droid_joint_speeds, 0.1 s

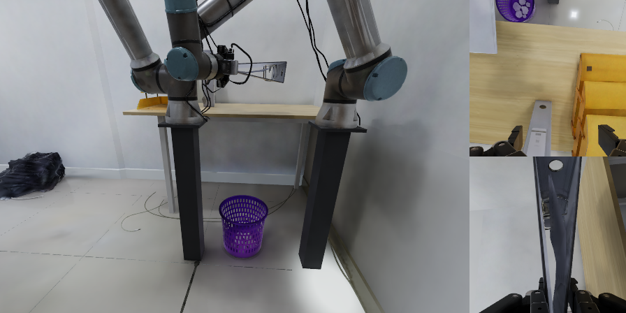R joints 191 -57 92 -30 -150 99, 14 116 207, 95 -31 5, 7 6 -100, 27. L joints 72 -120 107 -95 -85 -24, 377 346 395, 32 0 -95, -11 99 -4, 87. Camera -804 40 149, 94 6 -35, 7 -100 1

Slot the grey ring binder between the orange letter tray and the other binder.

[0.00, 0.00, 0.00, 0.00, 0.00, 0.00, 1.00, -0.18, 0.91, -0.52, 0.88, -0.44, -0.83, 0.00]
